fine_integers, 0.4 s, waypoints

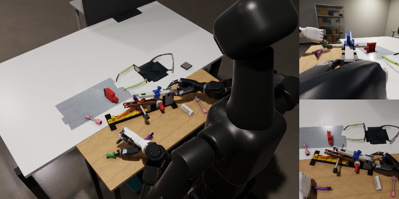R 442 -80 82, 21 98 1, 98 -21 -1, 36, tips -31 82 170, -33 139 178, -33 99 117, -52 101 114, -69 103 109. L 343 278 45, 46 71 -53, 85 -52 5, 30, tips -8 86 173, -7 137 185, 6 98 122, 25 101 123, 44 103 122. Camera -267 552 1054, 55 -39 -74, -58 -81 0
44232,-7964,8197,-13565,-10881,-13660,3644,-3070,8194,17037,-3250,13878,17758,-3257,9861,11713,-5154,10063,11362,-6937,10289,10856,34289,27752,4465,-20932,-12173,-11979,2998,-758,8613,17333,-658,13691,18475,616,9813,12231,2546,10054,12331,4394,10289,12215

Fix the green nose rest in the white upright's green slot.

44203,-7966,8198,-13572,-10860,-13669,0,-3071,8121,17049,-3248,13793,17743,-3254,9864,11707,-5153,10063,11362,-6937,10289,10856,32789,29632,3052,-20372,-12404,-11447,2859,-759,8665,17323,-658,13693,18476,616,9813,12231,2546,10054,12331,4395,10289,12215
